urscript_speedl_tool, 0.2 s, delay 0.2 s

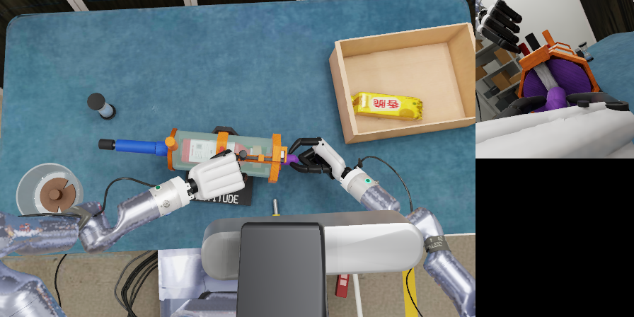R 130 981 168, -100 -3 5, 3 49 87, 24, tips -31 83 143, -33 121 145, -39 82 103, -49 85 83, -67 89 77. L -23 911 120, 18 98 3, 97 -18 17, 0, tips 36 91 134, 42 109 133, 48 81 97, 58 84 76, 74 85 68. Camera 1124, 0 99 17, 100 0 0

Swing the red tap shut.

speedl(in_tool([0.000, 0.000, 0.000, 0.00, 0.00, 0.00]), a=5) # right
rq_move(255) # right
set_thumb([0.000, 0.000, 0.000]) # right
set_index([0.000, 0.000, 0.000]) # right
set_middle([0.000, 0.000, 0.000]) # right
set_ring([0.000, 0.000, 0.000]) # right
set_little([0.000, 0.000, 0.000]) # right
speedl(in_tool([0.038, -0.065, -0.014, 0.00, 0.00, 0.00]), a=5) # left
rq_move(255) # left
set_thumb([0.000, 0.000, 0.000]) # left
set_index([0.000, 0.000, 0.000]) # left
set_middle([0.000, 0.000, 0.000]) # left
set_ring([0.000, 0.000, 0.000]) # left
set_little([0.000, 0.000, 0.000]) # left
